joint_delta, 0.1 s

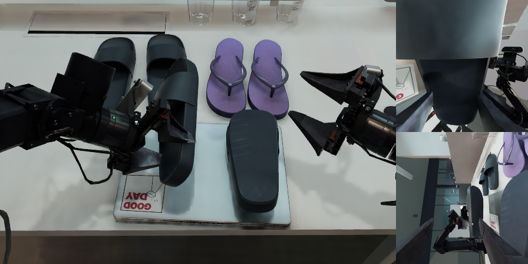R joints 1 62 22 41 -52 89, 297 -154 229, 59 81 0, -1 0 -100, 86. L joints -29 80 50 -20 41 -47, 256 42 147, 11 -81 -58, 3 -58 81, 71. Camera -119 12 674, 62 -1 -79, 0 -100 1

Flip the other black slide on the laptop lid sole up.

R543496491498501496501 L511492473614566447460
